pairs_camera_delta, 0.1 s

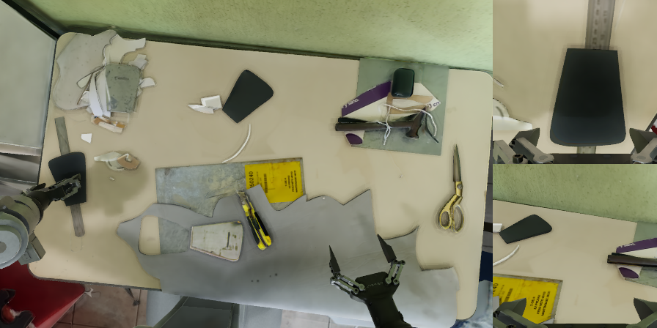R 224 159 709, -19 -77 61, 98 -22 3, 102. L -462 41 852, -10 -30 95, -97 25 -2, 89. Camera 914, 0 -5 -100

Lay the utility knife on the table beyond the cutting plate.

L: position x=+57 y=+2 z=-21 rotation rx=-5.0 ry=+1.9 rz=-1.1 grip=-8
